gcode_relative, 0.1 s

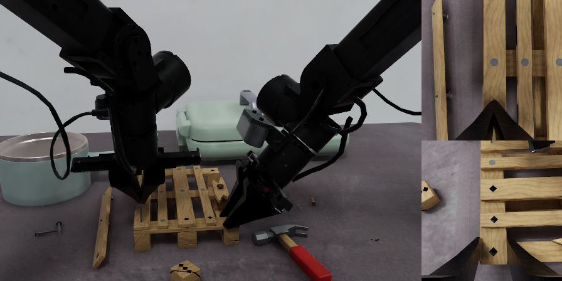R 280 -37 38, 0 67 -75, 100 -3 -2, 25. L 332 87 51, 41 -1 -91, 0 -100 1, 0. Camera -227 59 315, 94 -13 -30, -13 -99 0

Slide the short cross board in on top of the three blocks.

T1 G91 G1 X-0.3 Y-0.3 Z0.0 A0.0 B0.0 C0.2 S15.0
T2 G91 G1 X0.0 Y0.0 Z0.4
